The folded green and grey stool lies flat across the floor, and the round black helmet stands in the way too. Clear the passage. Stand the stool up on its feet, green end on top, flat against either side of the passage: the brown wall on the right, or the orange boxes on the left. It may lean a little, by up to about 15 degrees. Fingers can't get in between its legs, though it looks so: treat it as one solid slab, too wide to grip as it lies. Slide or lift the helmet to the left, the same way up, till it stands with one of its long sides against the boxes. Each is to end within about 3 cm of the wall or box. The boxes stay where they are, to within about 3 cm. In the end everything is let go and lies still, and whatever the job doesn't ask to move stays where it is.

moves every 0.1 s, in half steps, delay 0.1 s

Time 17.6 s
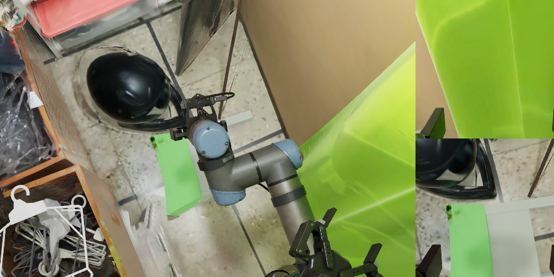C577 R492851337487594533598507518087 L562715265554528579579516441088

R501534494497504496500 L511504492497506501500
R501532494495504496500 L511506492
R503534495497504496500 L511504492497506501500
R502534496497504496500 L512506493
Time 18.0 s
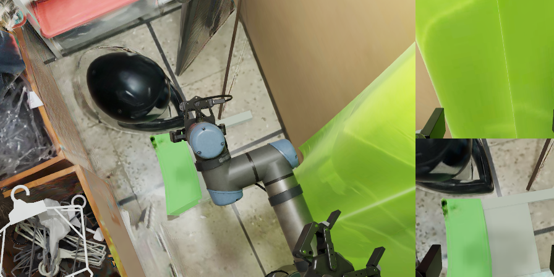C577 R492857336490595531599506516087 L564716263556529577577515438088

R500534496497504496500 L511504492497504501500
R500528496 L510504493
R503526495497502496500 L508506497497504501500
R504522495497502496500 L507504494
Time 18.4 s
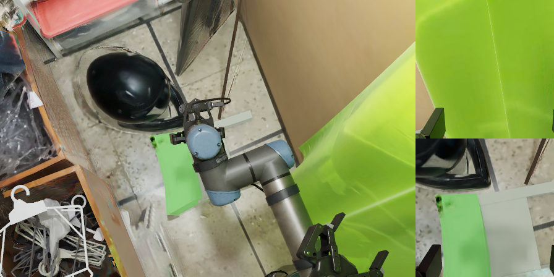C577 R492863335492595529599504514087 L566717262558530576576515436088

R506520496497504496500 L507504494
R504520497 L506504496499502502500
R504520497498504499500 L506504496
R504516497 L505504498
